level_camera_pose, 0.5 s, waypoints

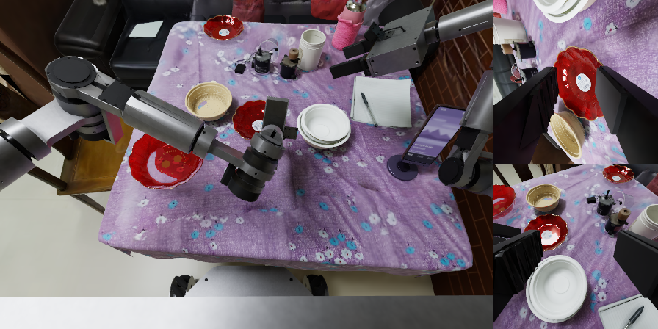R 230 380 482, -64 66 38, 53 2 85, 72. L 71 501 381, 14 73 67, -14 69 -71, 37. Base. Head 0 62. Camera 602, 0 88 47, 100 1 0
R557595370436566538553502585072 L518625345514573567486569429037 B500500500 E500500

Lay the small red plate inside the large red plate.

R558595370436566539553502585072 L508627345503573569496569427036
